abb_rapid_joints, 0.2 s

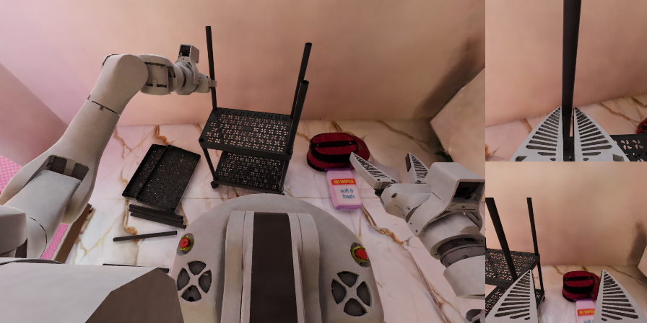R joints -127 3 9 -164 4 -17 6, 339 -263 539, 94 -1 -35, 0 -100 2, 119. L joints 25 41 17 -104 -66 58 24, 712 227 497, 78 -17 -60, -19 -98 3, 17. Base. Head 5 55. Camera 39 32 950, 56 9 -82, 7 -100 -6
T_ROB_R: MoveAbsJ [-127.3,3.4,8.7,-163.9,4.5,-17.0,6.0], vmax, fine, tool0;
T_ROB_R: g_MoveTo 118.6;
T_ROB_L: MoveAbsJ [24.8,40.8,16.9,-104.1,-65.6,58.2,23.9], vmax, fine, tool0;
T_ROB_L: g_MoveTo 17.2;
Set_base [0.0,0.0,0.0];
Set_head [5.5,55.5];

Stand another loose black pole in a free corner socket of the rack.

T_ROB_L: MoveAbsJ [25.1,40.8,17.1,-103.7,-64.9,57.4,23.4], vmax, fine, tool0;
T_ROB_L: g_MoveTo 0.0;
